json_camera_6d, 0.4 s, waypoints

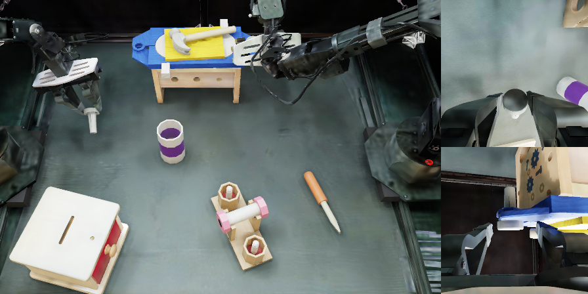R 73 -246 1002, -27 -44 86, -96 21 -19, 54. L -295 -87 977, 33 59 73, 94 -19 -28, 31. Camera 857, 2 -55 -84
{"right": {"position": [0.073, -0.246, 1.002], "rotation": [0.099, 0.873, 0.477, -0.959, 0.212, -0.190], "gripper": 0.054}, "left": {"position": [-0.295, -0.087, 0.977], "rotation": [0.028, -0.782, 0.622, 0.943, -0.186, -0.276], "gripper": 0.031}}

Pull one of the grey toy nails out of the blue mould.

{"right": {"position": [0.073, -0.246, 1.002], "rotation": [0.099, 0.874, 0.477, -0.959, 0.212, -0.189], "gripper": 0.054}, "left": {"position": [-0.300, -0.060, 0.997], "rotation": [-0.015, -0.655, 0.755, 0.999, -0.043, -0.018], "gripper": 0.018}}
